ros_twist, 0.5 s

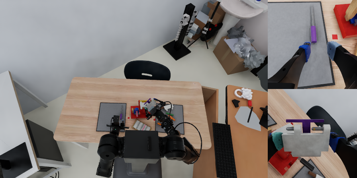R 320 -72 220, 83 49 -26, 56 -69 47, 76. L 246 150 62, 80 -15 -58, -12 -99 10, 29. Camera -111 17 1246, 47 2 -88, 2 -100 -2

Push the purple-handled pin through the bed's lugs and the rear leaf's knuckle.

right_twist: {linear: {x: 0.052, y: 0.001, z: -0.017}, angular: {x: 0.06, y: 0.57, z: -0.42}}
right_gripper: {position: 0.035}
left_twist: {linear: {x: 0.023, y: 0.014, z: -0.041}, angular: {x: 0.16, y: -0.09, z: 0.03}}
left_gripper: {position: 0.030}
